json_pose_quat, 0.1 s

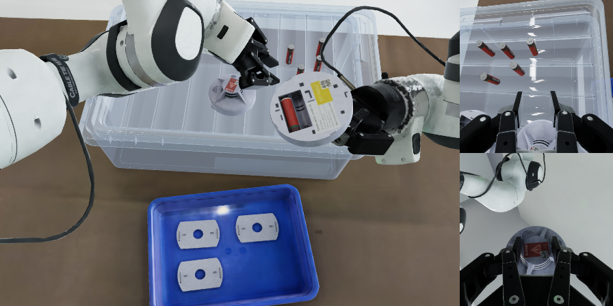R 311 -64 454, -52 73 45, -78 -62 11, 45. L 549 -23 272, 18 -59 -78, -98 -6 -18, 36. Camera 1 13 910, 50 4 -87, 7 -100 -1
{"right": {"position": [0.311, -0.064, 0.454], "rotation": [0.344, -0.449, 0.268, 0.780], "gripper": 0.045}, "left": {"position": [0.549, -0.023, 0.272], "rotation": [0.153, 0.667, -0.669, 0.290], "gripper": 0.036}}

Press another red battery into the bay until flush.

{"right": {"position": [0.311, -0.064, 0.453], "rotation": [0.344, -0.449, 0.268, 0.781], "gripper": 0.006}, "left": {"position": [0.584, -0.037, 0.264], "rotation": [0.198, 0.674, -0.632, 0.328]}}
